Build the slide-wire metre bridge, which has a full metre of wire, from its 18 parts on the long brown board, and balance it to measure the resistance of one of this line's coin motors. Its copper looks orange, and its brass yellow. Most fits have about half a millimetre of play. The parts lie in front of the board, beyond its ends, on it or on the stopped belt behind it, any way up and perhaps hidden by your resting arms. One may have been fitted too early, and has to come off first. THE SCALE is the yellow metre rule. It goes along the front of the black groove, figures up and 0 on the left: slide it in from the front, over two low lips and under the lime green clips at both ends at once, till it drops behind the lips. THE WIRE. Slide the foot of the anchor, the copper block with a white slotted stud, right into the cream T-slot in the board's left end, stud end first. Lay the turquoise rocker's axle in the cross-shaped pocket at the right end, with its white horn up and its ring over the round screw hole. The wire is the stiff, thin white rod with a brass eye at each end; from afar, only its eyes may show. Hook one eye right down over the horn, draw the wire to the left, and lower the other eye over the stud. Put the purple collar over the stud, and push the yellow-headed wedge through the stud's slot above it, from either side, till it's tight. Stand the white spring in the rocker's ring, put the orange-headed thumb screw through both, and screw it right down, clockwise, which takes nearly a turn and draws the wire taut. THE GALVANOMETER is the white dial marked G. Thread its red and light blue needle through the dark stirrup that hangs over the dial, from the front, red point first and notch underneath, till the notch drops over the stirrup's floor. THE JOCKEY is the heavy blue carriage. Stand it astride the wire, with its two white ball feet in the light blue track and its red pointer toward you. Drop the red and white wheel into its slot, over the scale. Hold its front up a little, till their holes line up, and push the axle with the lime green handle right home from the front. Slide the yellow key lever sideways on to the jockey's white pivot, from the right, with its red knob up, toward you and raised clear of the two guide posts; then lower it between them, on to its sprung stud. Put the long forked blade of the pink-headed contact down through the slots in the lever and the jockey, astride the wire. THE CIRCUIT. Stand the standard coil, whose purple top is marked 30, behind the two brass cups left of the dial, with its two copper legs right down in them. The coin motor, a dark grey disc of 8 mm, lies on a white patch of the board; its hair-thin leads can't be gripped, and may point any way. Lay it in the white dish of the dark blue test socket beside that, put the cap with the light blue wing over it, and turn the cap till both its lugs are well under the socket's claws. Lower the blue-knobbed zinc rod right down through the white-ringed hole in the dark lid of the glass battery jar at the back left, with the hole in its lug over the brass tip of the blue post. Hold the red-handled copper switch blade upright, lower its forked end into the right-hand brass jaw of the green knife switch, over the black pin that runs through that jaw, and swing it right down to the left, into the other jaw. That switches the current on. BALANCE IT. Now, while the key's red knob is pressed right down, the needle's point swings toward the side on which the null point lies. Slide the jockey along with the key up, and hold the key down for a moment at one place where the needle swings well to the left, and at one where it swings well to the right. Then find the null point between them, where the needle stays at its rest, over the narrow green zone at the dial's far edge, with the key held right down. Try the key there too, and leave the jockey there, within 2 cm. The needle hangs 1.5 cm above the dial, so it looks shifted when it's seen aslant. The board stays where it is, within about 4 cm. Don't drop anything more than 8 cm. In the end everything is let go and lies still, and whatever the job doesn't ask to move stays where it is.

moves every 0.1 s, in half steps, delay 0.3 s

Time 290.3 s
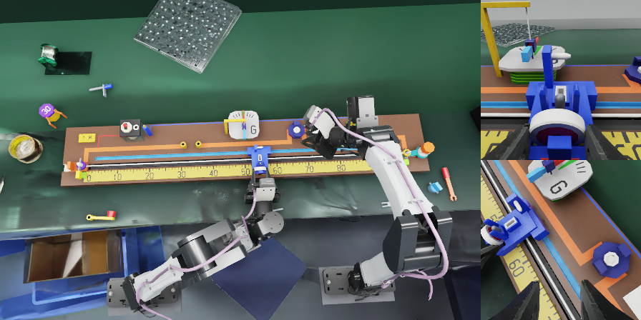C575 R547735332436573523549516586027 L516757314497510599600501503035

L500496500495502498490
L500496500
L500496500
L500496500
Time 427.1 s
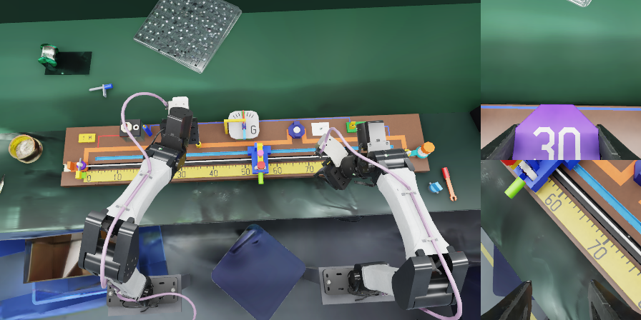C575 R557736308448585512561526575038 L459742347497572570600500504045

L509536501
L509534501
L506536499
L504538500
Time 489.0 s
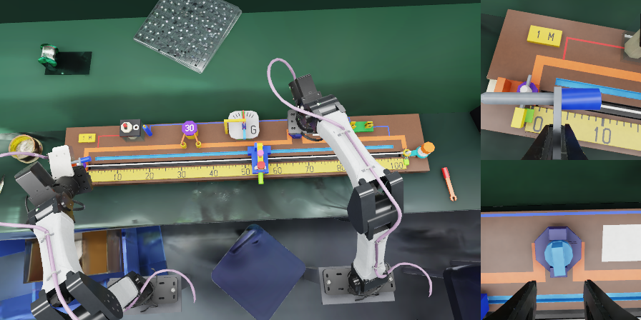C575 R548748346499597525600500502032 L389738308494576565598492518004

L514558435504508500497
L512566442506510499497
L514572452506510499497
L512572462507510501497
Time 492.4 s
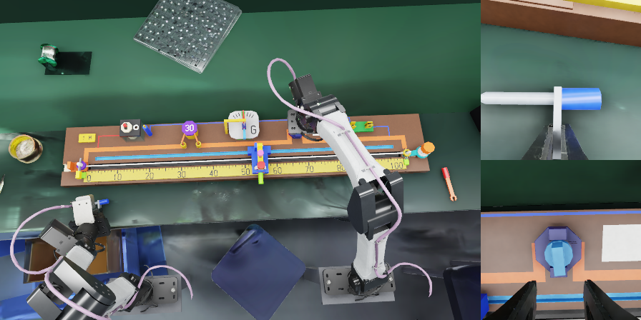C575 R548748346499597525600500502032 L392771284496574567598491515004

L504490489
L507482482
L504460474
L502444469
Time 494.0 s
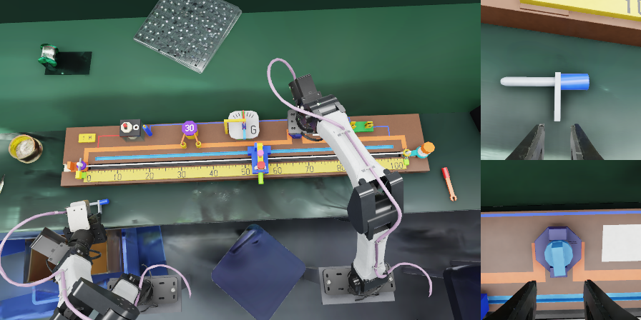C575 R548748346499597525600500502032 L393763279497574567598491515016

L504472498497504503518
L510446498493506505518
L509446501484516513510
L510466498475522517500
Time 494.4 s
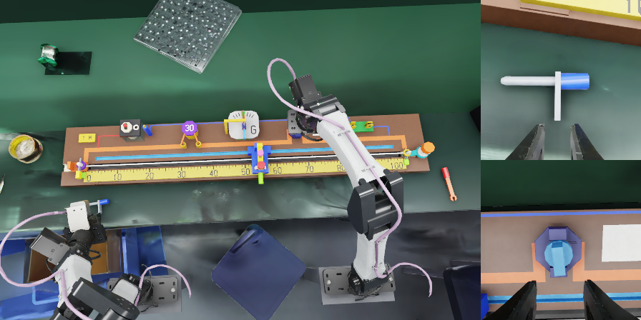C575 R548748346499597525600500502032 L393763279497574567598490515021

L516504491463526516500
L515520485457528516500
L512522486457530521500
L506518489458530525500
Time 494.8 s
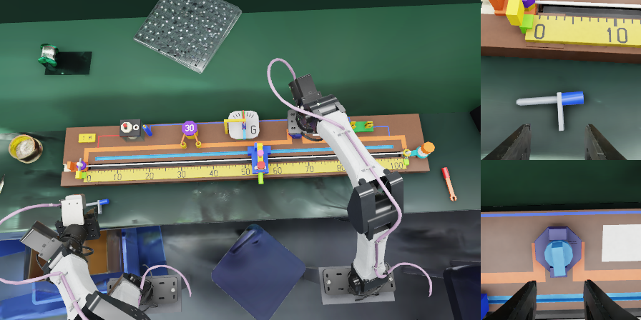C575 R548748346499597525600500502032 L392753282497575566600499506034

L504516489459530526500
L504514489459530526500
L502514490461532526500
L500512489461532526500
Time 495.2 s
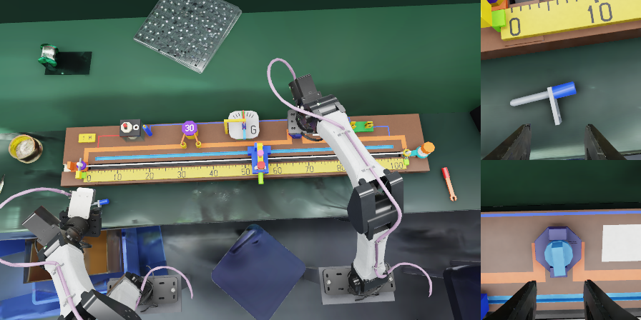C575 R548748346499597525600500502032 L395753283499585553599508489034

L500512489461532526500
L500510489462532527500
L500510489462534527500
L499508487464534527500
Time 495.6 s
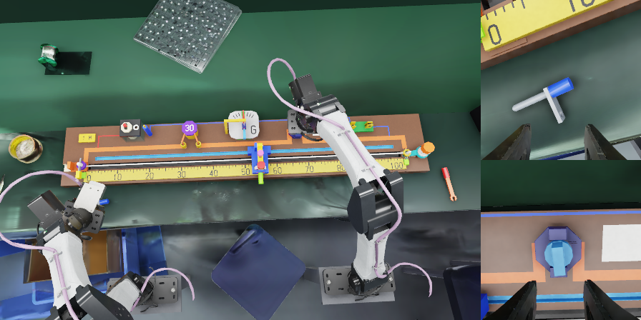C575 R548748346499597525600500502032 L396753284498592540594516469034

L498508490464534527500
L498506490464534527500
L498506490462536527500
L497506488462536527500
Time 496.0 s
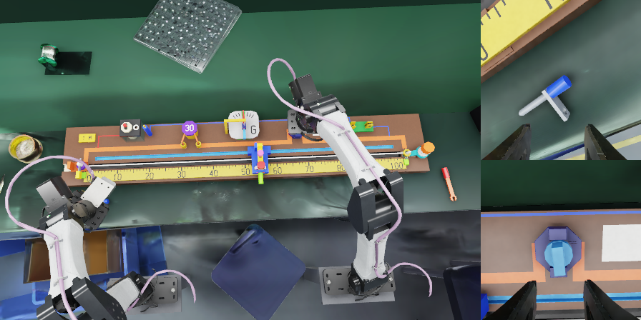C575 R548748346499597525600500502032 L397753286494596527584520450034

L495506489464536528500
L495504489464536528500
L495504489464536528500
L496502491464536527500
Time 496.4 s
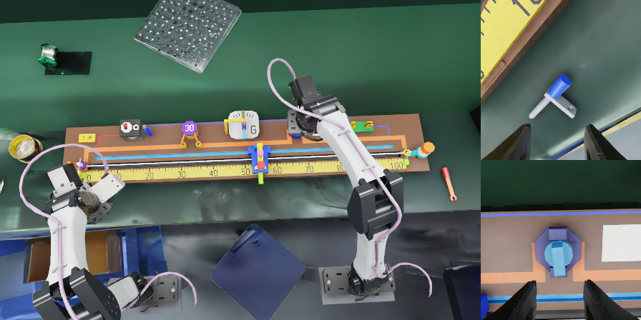C575 R548748346499597525600500502032 L398753288487598516570520432034

L493502490464538527500
L493500490463538529500
L493500490463538529500
L495500489463538529500
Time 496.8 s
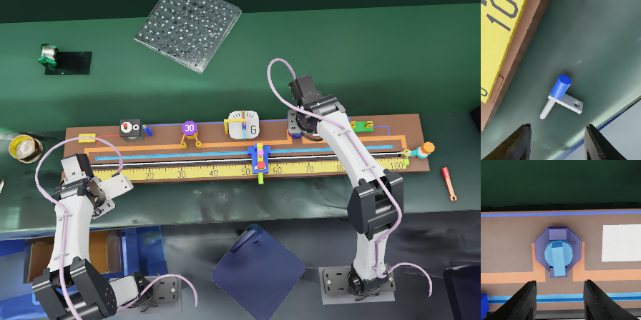C575 R548748346499597525600500502032 L400753289479598507553517417034

L494508492463538529500
L495516493463538529500
L492524491471528523500
L486524488479516518500
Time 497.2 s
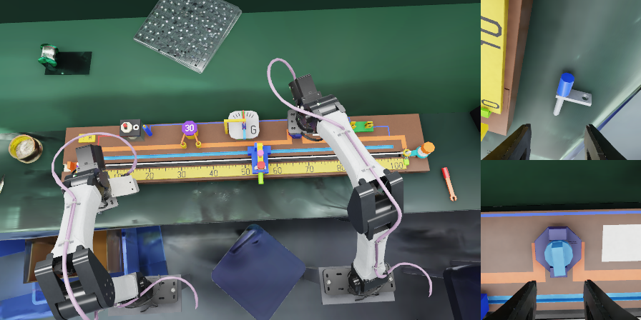C575 R548748346499597525600500502032 L401753292470595500534510407034

L481522486487508514500
L483524486488504514500
L485528480488504512500
L488530477487502510500
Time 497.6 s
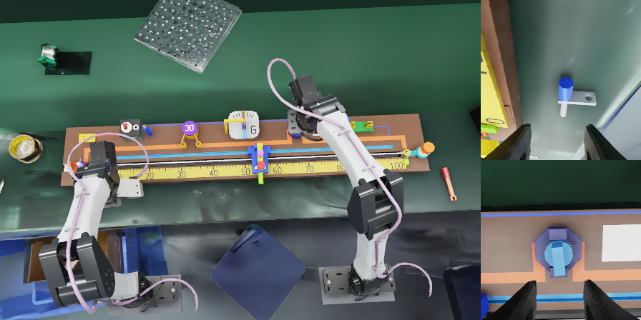C575 R548748346499597525600500502032 L402756292463593495521502402034

L488530477489502509500
L490526478489502509500
L490520478489500509500
L490514478489500509500
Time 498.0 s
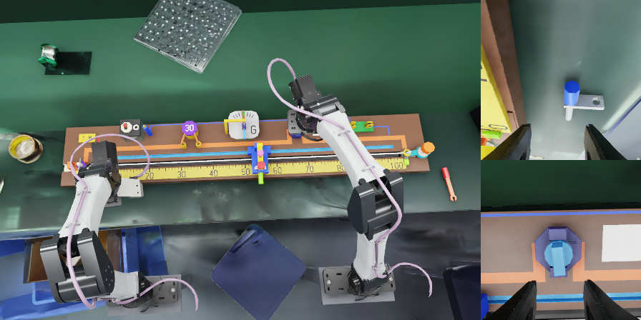C575 R548748346499597525600500502032 L401758293461592495518503402034

L490512476489500509500
L492512475489500509500
L492512475489500509500
L495510478490500507500
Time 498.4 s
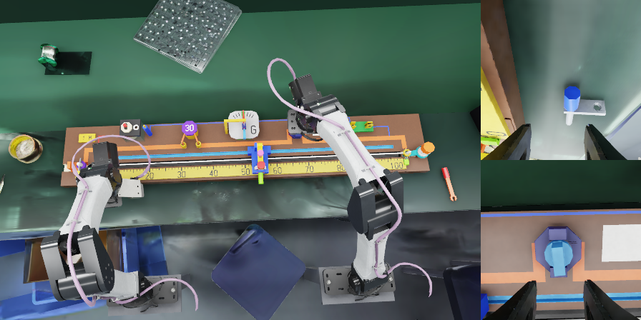C575 R548748346499597525600500502032 L400760293461592495518503402034

L495506485493500505500
L497502493
L499500494
hold
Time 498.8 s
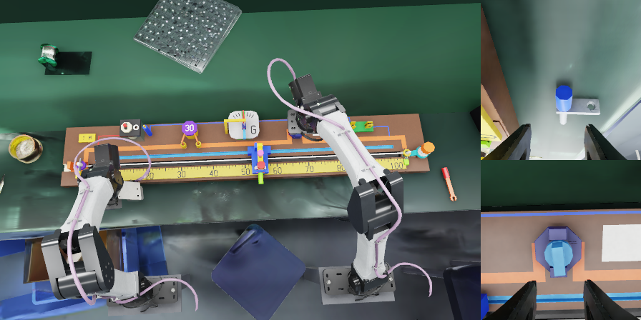C575 R548748346499597525600500502032 L399761291458590492518500402034

hold
hold
hold
hold
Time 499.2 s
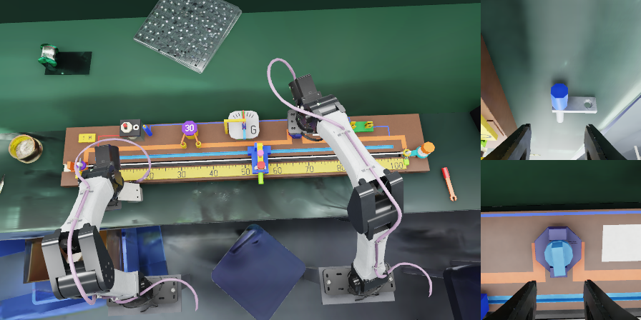C575 R548748346499597525600500502032 L399761291457590491518499402034

L494514501
L488524498
L485532500
L485528505499500498500
L487522510
L488518512
L488518512
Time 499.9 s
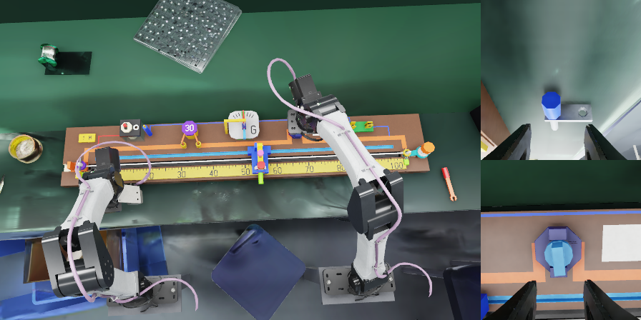C575 R548748346499597525600500502032 L398764289457590490518497402034

L489520509
L490522507
L490522507
L492516508
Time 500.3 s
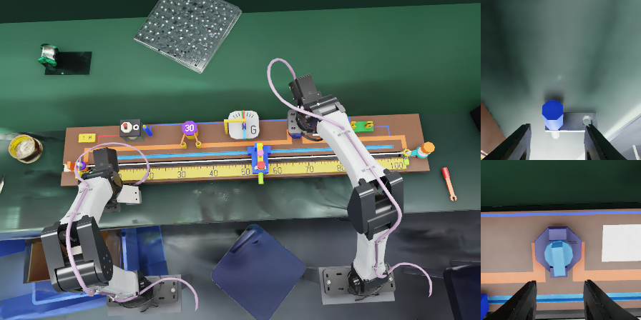C575 R548748346499597525600500502032 L396767289457590489518497402034

L495510509
L497506508
L497504508
L498504505
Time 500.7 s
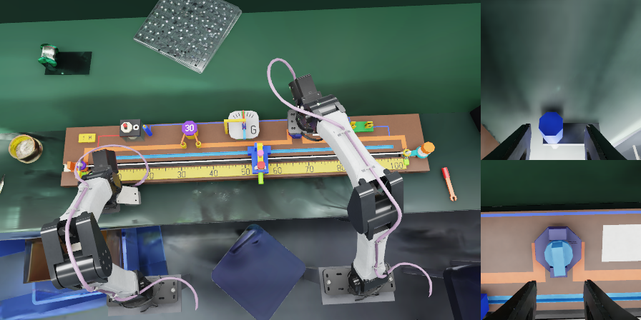C575 R548748346499597525600500502032 L395770289457590489518497402034

L498504505
L500504504
L500504504
L502502504
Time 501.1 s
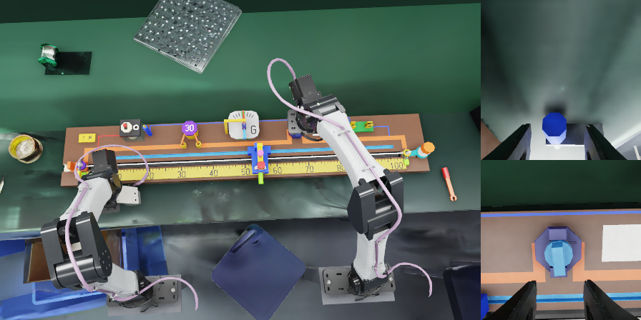C575 R548748346499597525600500502032 L395770290457590490518497402034

hold
hold
hold
L500500500500500500466
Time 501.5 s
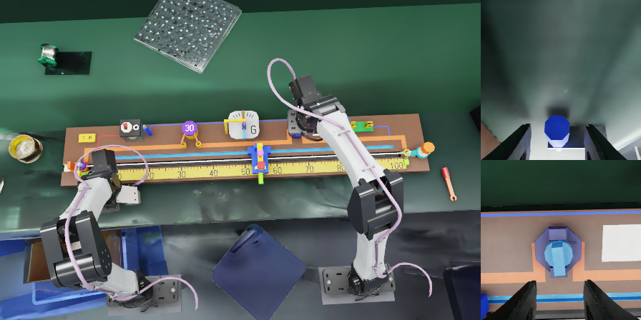C575 R548748346499597525600500502032 L395770290457590490518498402034

L500500500501500502466
L500500500501500502486
L500500500501500502488
L499500498500500500488
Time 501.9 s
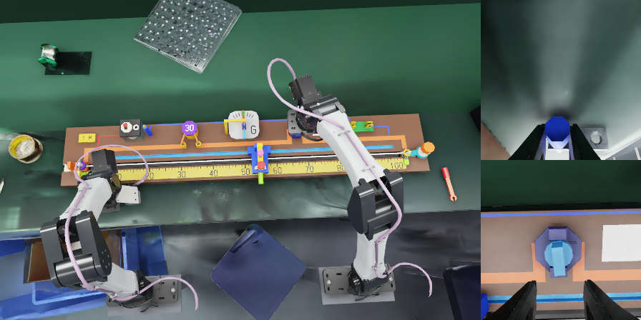C575 R548748346499597525600500502032 L395770290458590490518498402013

L499500498500500500488
L501470497
L501438497
L501440497
L499446507
L499468507
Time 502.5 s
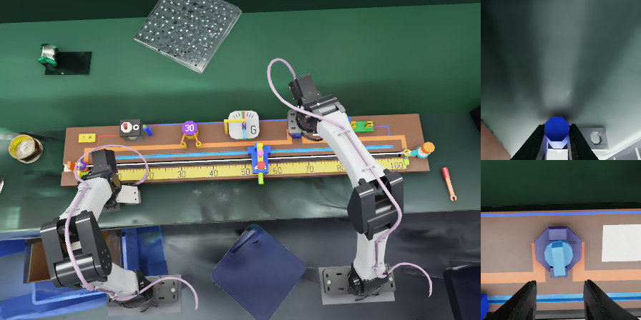C575 R548748346499597525600500502032 L395770290458590490518497402013

L499480503
L498482505
L497482508
L498482510
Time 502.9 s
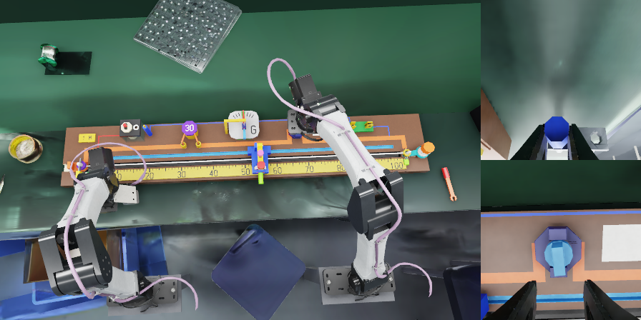C575 R548748346499597525600500502032 L395765289458590489518497402013

L498484510
L498490505
hold
hold
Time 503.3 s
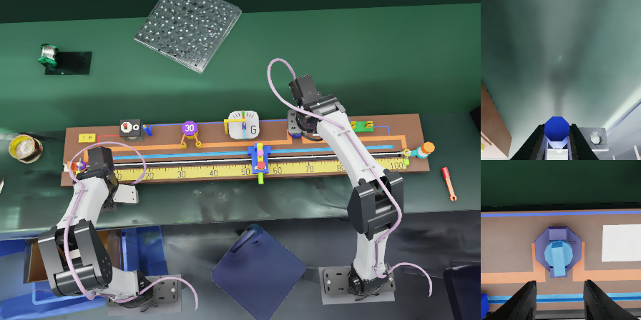C575 R548748346499597525600500502032 L395764290458590490518497402013

hold
L505464502506496499490
L510428502515490500490
L515394515527482497490
L518382523535474496490
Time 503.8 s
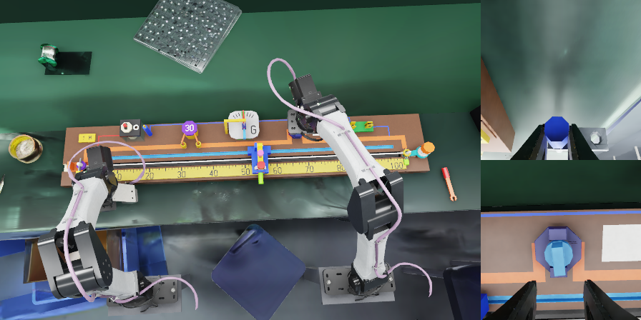C575 R548748346499597525600500502032 L395762290458590491518498402013

L524402526537470490490
L529424527536468487490
L531448532535466485490
L529456542539466483490
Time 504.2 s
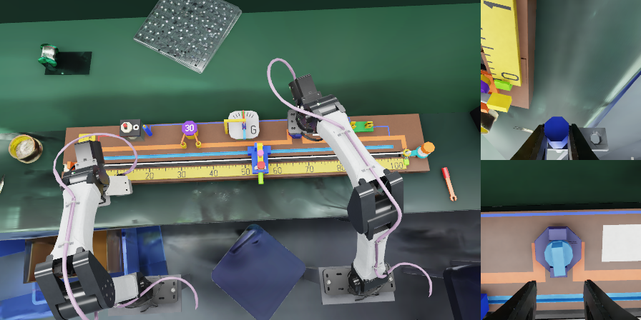C575 R548748346499597525600500502032 L395745294457590502525514404013

L528462549542464482490
L527464552546464480490
L527468558548466479490
L528470564550466479490
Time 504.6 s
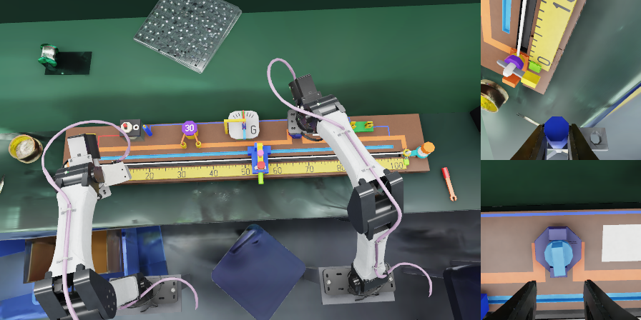C575 R548748346499597525600500502032 L398735298461591512539528412013

L528472571551466478490
L527470573553468477490
L528470575555468476490
L528472575556468474490
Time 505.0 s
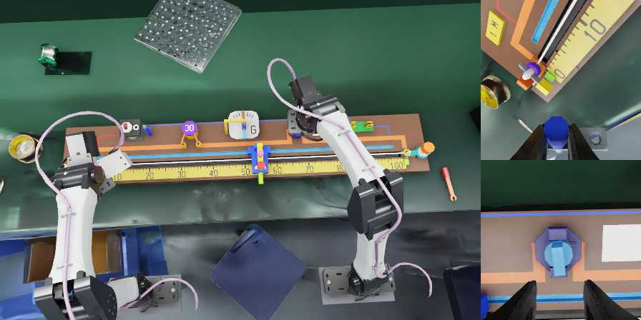C575 R548748346499597525600500502032 L401732303465591521553538424013

L530478574555470472490
L529486572555470470490
L531492572551472467490
L532490573553472466490
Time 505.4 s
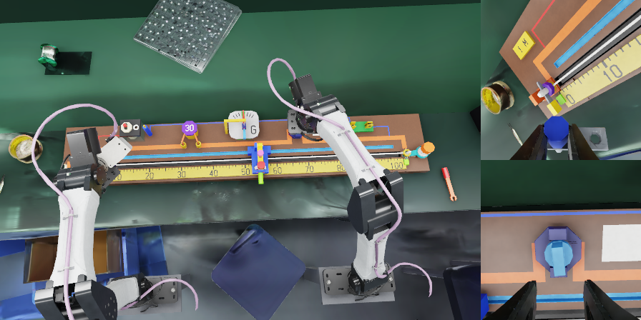C575 R548748346499597525600500502032 L405728311470588537569547445013

L532484575554474464490
L532484575553476462490
L533478577552478460490
L533476577554478459490
